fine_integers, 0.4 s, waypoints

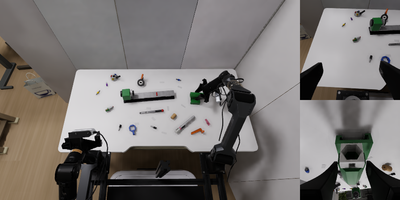R 400 -276 56, -2 51 -86, -99 9 8, 50. L 89 320 245, 77 4 -64, 7 -100 2, 100. Camera -126 32 1012, 46 0 -89, 0 -100 0
40007,-27555,5560,-18277,20455,5822,5030,8860,31987,24507,-28271,-1112,-13337,9980

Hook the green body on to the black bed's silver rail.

40002,-27556,5541,-18283,20451,5822,1064,8861,31984,24508,-28272,-1111,-13338,9980
